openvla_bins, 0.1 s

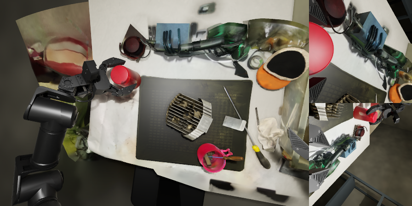R 372 59 361, -52 -76 40, 58 -65 -49, 45. L -95 -127 613, 75 -35 57, 45 89 -4, 100. Camera 713, -12 3 -99

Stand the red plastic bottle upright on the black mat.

128 128 128 128 128 128 105 122 130 129 128 128 128 237
